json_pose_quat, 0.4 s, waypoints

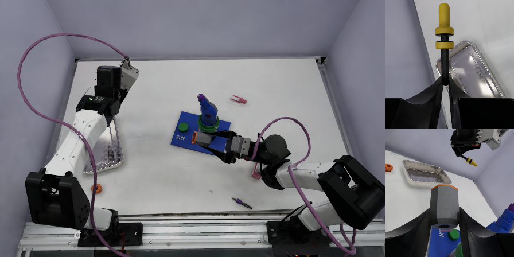R 234 -1 216, 17 97 17, 84 -24 49, 38. L 388 323 213, 73 23 -65, -24 -80 -56, 10. Camera -155 47 969, 50 -1 -87, -1 -100 1
{"right": {"position": [0.234, -0.001, 0.216], "rotation": [0.323, -0.370, -0.526, -0.695], "gripper": 0.038}, "left": {"position": [0.388, 0.323, 0.213], "rotation": [0.225, -0.879, 0.227, -0.354], "gripper": 0.010}}

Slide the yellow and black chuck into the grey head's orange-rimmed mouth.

{"right": {"position": [0.233, -0.001, 0.217], "rotation": [0.324, -0.369, -0.526, -0.695], "gripper": 0.000}, "left": {"position": [0.332, 0.259, 0.240], "rotation": [0.213, -0.757, 0.467, -0.404], "gripper": 0.000}}
